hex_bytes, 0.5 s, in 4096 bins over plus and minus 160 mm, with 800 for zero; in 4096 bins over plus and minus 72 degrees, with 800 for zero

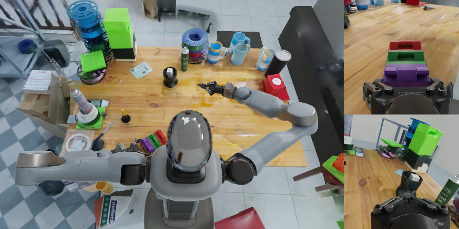R 161 1036 786, -79 35 50, 40 -33 86, 0. L -158 1182 428, 67 59 46, 56 1 -83, 94. Camera 1229, -1 88 48, 100 1 0

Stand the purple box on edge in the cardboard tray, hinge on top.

8008008008008008008388018077FB7FB809803000
